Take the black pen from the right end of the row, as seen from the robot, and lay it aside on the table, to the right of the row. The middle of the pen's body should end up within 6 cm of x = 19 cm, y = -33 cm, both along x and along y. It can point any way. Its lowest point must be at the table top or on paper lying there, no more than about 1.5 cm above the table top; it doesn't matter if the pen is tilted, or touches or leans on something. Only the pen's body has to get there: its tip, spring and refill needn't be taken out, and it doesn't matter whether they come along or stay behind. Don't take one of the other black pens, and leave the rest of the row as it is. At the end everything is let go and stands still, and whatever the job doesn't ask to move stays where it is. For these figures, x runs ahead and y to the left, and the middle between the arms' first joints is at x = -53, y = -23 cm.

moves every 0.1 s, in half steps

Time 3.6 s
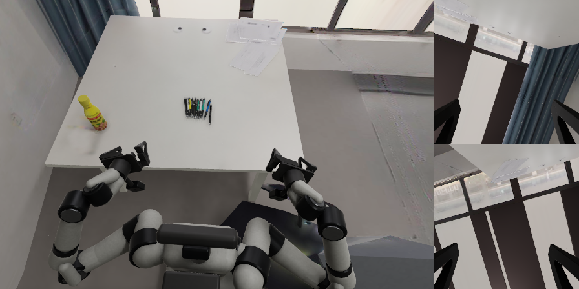C558 R559668347506536593406472517089e592713257 L436670354506536593405530494089e393715268

L499510512491506487500
L502518524480514475500
L502522532478518467500
L506520530480518467500
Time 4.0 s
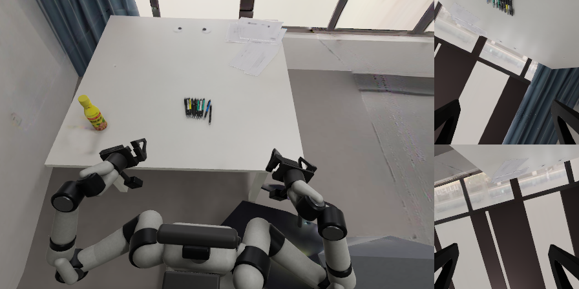C558 R559668347506536593406472517089e592713257 L435673358520545587410544498089e392714269

L506522532482518467500
L504518532484518465500
L506520534486518465500
L506522534488516463500
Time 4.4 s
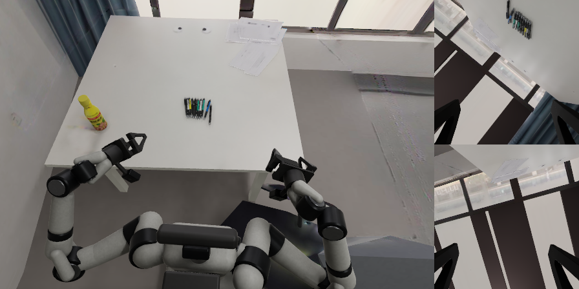C558 R559668347506536593406472517089e592713257 L436678364542547578424565502089e391714270

L508524536490516463500
L506522538492514462500
L507522540494512462500
L509522540493512460500
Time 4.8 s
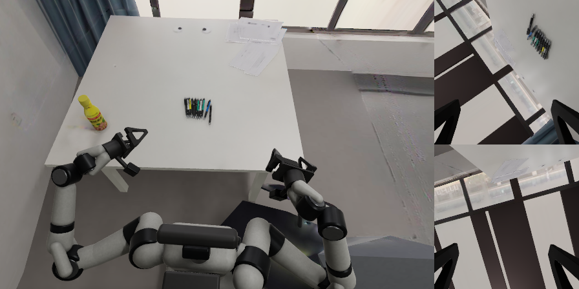C558 R559668347506536593406472517089e592713257 L437683372561537570445583504089e390714272

L509524542495510460500
L509526544497508460500
L513526543499506460500
L513526545501504460500e499512516
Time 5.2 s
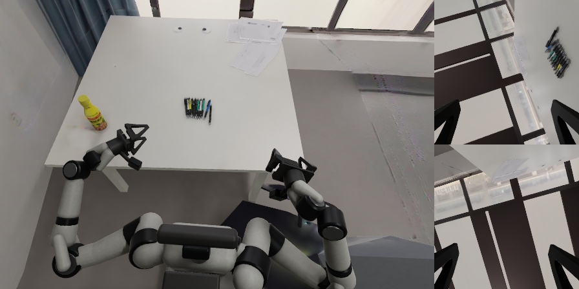C558 R559668347506536593406472517089e592713257 L439690380573519566472596504089e389715274

L517528547503500460500e499512518
L523522545505498460500
L523518545507494459500
L525526547506494462500
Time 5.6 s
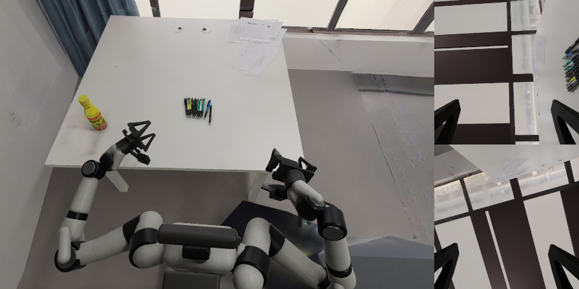C558 R559668347506536593406472517089e592713257 L442697390573495568501600506089e389716277

L531524546504492464500
L531522548504488464500
L535524546504484466500
L537524546502482468500
